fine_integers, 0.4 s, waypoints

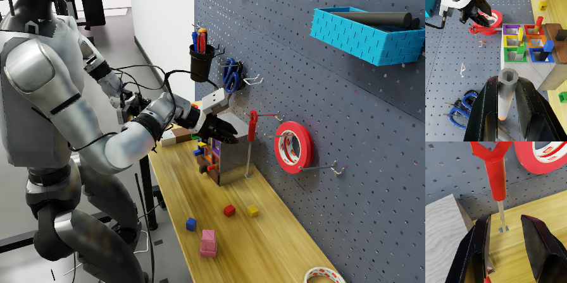R 371 -69 184, 86 -12 -49, -20 -97 -11, 28. L 218 144 150, 67 -74 0, -1 -1 -100, 15. Camera 162 -711 605, 20 81 -55, 97 -24 0
37106,-6933,18354,26811,-3582,15865,2827,21797,14368,15000,-7078,17867,-18062,1482

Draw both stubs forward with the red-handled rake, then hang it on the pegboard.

39197,-6329,21164,23490,-4591,16449,2864,21783,14377,14982,-7103,17878,-18057,0
